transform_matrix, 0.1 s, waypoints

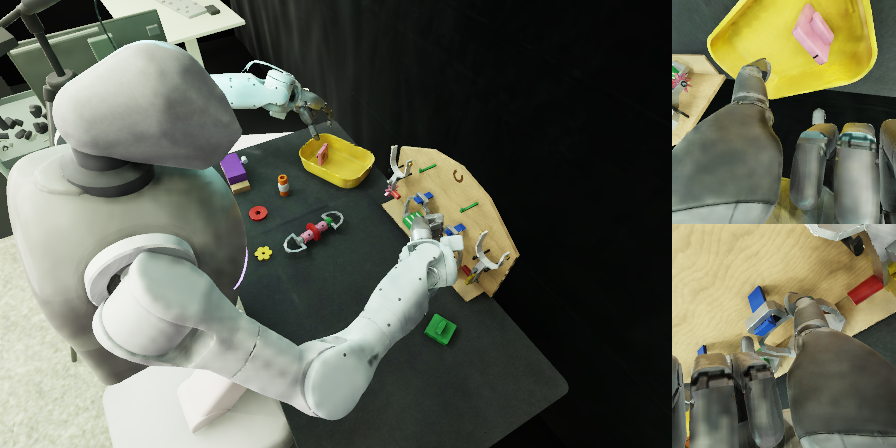R 647 -182 147, 97 0 -23, 0 -100 2, 57, tips -56 -63 202, -53 -131 201, -27 -79 96, -7 -82 91, 12 -87 82. L 574 371 134, 10 -17 -98, 82 57 -1, 73, tips -60 54 197, -60 140 197, -26 79 97, -7 82 92, 11 86 82. Camera 86 -554 926, 32 54 -78, 86 -51 0
right matrix: 0.231 0.000 0.973 0.647 0.019 -1.000 -0.004 -0.182 0.973 0.020 -0.231 0.147; gripper: 0.057; thumb: -0.056 -0.063 0.202; index: -0.053 -0.131 0.201; middle: -0.027 -0.079 0.096; ring: -0.007 -0.082 0.091; little: 0.012 -0.087 0.082
left matrix: -0.557 0.825 0.101 0.574 0.807 0.566 -0.170 0.371 -0.198 -0.013 -0.980 0.134; gripper: 0.073; thumb: -0.060 0.054 0.197; index: -0.060 0.140 0.197; middle: -0.026 0.079 0.097; ring: -0.007 0.082 0.092; little: 0.011 0.086 0.082

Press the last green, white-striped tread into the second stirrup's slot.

right matrix: 0.233 -0.001 0.972 0.637 0.020 -1.000 -0.005 -0.183 0.972 0.021 -0.233 0.149; gripper: 0.060
left matrix: -0.549 0.830 0.099 0.574 0.812 0.558 -0.171 0.372 -0.198 -0.013 -0.980 0.134; gripper: 0.075; thumb: -0.059 0.055 0.197; index: -0.060 0.139 0.198
